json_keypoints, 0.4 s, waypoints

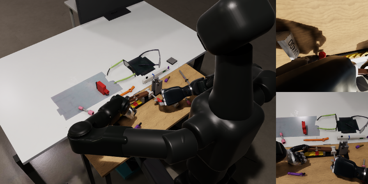R 364 -45 39, 48 24 -85, -9 97 22, 15, tips -30 89 169, -32 130 175, -33 99 117, -52 101 114, -69 103 109. L 443 98 78, 57 -78 -25, -4 28 -96, 15, tips -7 92 172, -7 131 183, 6 98 122, 25 101 123, 44 103 122. Camera -267 552 1054, 55 -39 -74, -58 -81 0
{"right": {"points": [306.4, -73.3, 141.1, 365.1, -62.0, 35.6, 361.9, -28.1, 43.2], "thumb": [-30.5, 89.2, 168.7], "index": [-32.0, 130.0, 175.3], "middle": [-32.6, 98.6, 117.1], "ring": [-51.5, 100.6, 113.6], "little": [-69.4, 102.9, 108.6]}, "left": {"points": [374.3, 191.5, 108.4, 441.9, 102.5, 61.5, 443.2, 92.7, 94.9], "thumb": [-7.2, 91.8, 171.9], "index": [-6.6, 131.1, 183.0], "middle": [6.2, 98.1, 122.3], "ring": [25.5, 100.5, 123.3], "little": [43.9, 102.9, 122.1]}}

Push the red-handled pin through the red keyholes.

{"right": {"points": [306.4, -68.5, 141.1, 366.6, -55.5, 37.6, 364.5, -35.9, 40.8], "thumb": [-30.5, 89.2, 168.8]}, "left": {"points": [374.6, 191.7, 108.4, 442.3, 100.5, 68.6, 443.1, 94.9, 87.8], "thumb": [-7.1, 91.7, 171.9], "index": [-6.6, 130.6, 182.9]}}
